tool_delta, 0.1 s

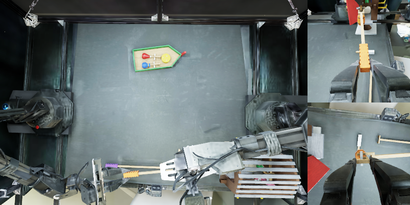R 86 641 -176, 6 91 -40, -99 1 -13, 20. L -108 695 -203, 97 23 13, 13 1 -99, 16. Camera 870, -2 100 7, 100 2 0

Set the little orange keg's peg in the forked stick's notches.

R500500501500500500518 L500500500500500500484
